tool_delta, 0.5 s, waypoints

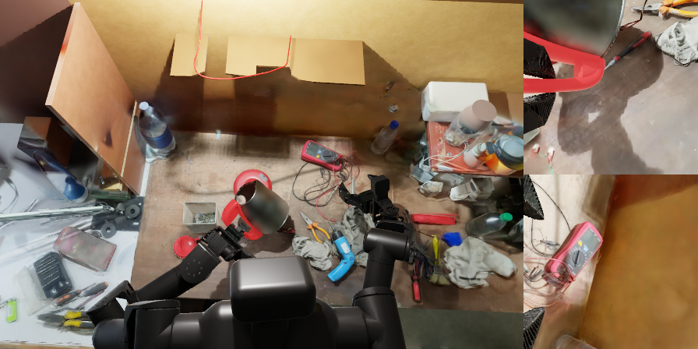R 333 1281 462, -25 57 78, 95 1 30, 95. L -66 1340 276, 18 92 34, -65 37 -66, 17. Camera 1462, 1 94 35, 100 -1 0

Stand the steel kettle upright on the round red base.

L426432505483435505483
